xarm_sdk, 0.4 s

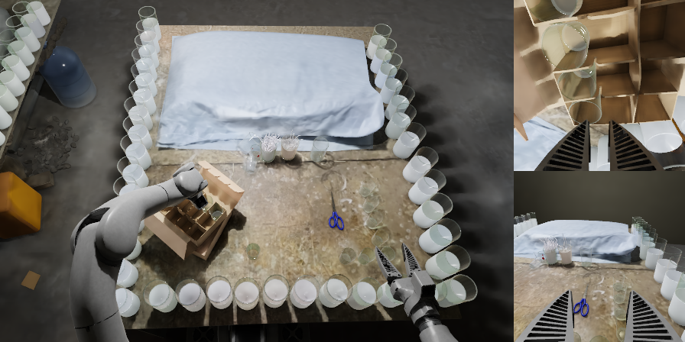R 390 -453 266, 91 9 -40, 10 -100 1, 77. L 663 244 177, 38 28 -88, -65 76 -5, 25. Camera 76 -12 1361, 48 -2 -88, -2 -100 1
right.set_servo_cartesian([390.1, -452.8, 266.3, 179.2, -66.4, 6.4])
right.set_gripper_position(544)
left.set_servo_cartesian([663.1, 243.5, 176.8, -177.0, 28.0, -138.0])
left.set_gripper_position(179)

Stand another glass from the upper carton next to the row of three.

right.set_servo_cartesian([390.2, -452.8, 266.4, 179.3, -66.4, 6.4])
right.set_gripper_position(555)
left.set_servo_cartesian([668.5, 245.6, 136.2, -176.8, 28.3, -137.6])
left.set_gripper_position(173)
